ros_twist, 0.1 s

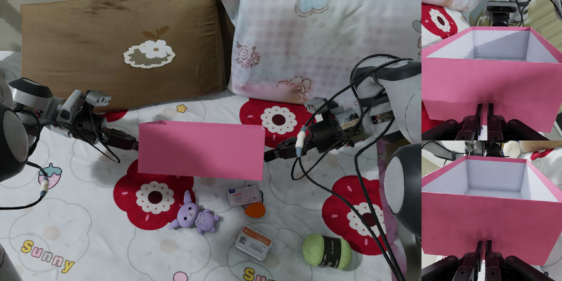R 460 -77 170, -35 90 -24, 58 1 -81, 8. L 459 237 156, -22 -95 -22, -55 -6 83, 10. Camera 65 29 990, 46 4 -89, 9 -100 0

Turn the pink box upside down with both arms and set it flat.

right_twist: {linear: {x: -0.043, y: 0.094, z: 0.016}, angular: {x: 0.16, y: 0.73, z: -0.46}}
right_gripper: {position: 0.008}
left_twist: {linear: {x: -0.039, y: 0.088, z: 0.018}, angular: {x: -0.18, y: 0.76, z: 0.44}}
left_gripper: {position: 0.010}
